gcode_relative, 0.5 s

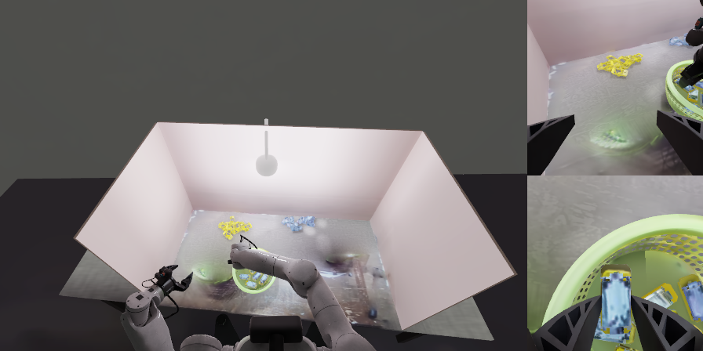R 461 150 73, 27 3 -96, 11 -99 0, 27. L 366 411 229, 76 -31 -56, -39 -92 -3, 90. Camera -52 13 1322, 68 2 -73, 1 -100 -2

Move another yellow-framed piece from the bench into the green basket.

T1 G91 G1 X-0.8 Y-1.3 Z-43.9 A-0.1 B0.0 C0.1 S14.0
